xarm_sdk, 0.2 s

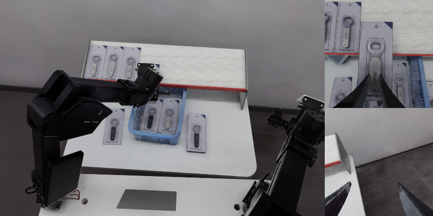R 258 -443 205, 78 -35 -52, -41 -91 -1, 88. L 402 46 132, 69 -3 -72, -2 -100 1, 19. Camera -215 -36 943, 55 2 -83, 5 -100 1
right.set_servo_cartesian([258.4, -443.3, 205.4, -179.0, -58.3, -25.2])
right.set_gripper_position(850)
left.set_servo_cartesian([401.6, 46.0, 132.3, 178.8, -43.7, -0.6])
left.set_gripper_position(188)

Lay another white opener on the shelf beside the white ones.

right.set_servo_cartesian([258.5, -443.1, 205.2, -179.0, -58.2, -25.3])
left.set_servo_cartesian([466.6, 51.8, 148.8, 179.7, -41.9, -1.7])
left.set_gripper_position(0)
